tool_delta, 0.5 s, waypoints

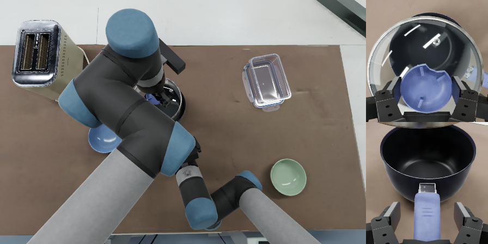R -17 658 60, -26 62 74, 94 -2 34, 62. L -75 538 183, 0 100 -1, 70 0 -72, 57. Camera 757, 2 98 18, 100 -2 0

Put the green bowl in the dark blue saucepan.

R496579410506481503510 L420430500500500500460
